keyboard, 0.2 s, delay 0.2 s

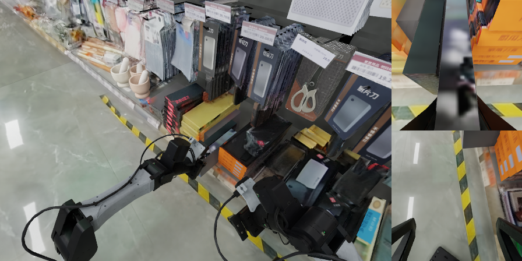R 128 616 249, -38 79 48, 78 0 62, 98. L 5 679 466, 57 61 55, 69 0 -72, 31. Camera 886, -2 73 68, 100 2 0

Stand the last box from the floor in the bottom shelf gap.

L> f2 z15
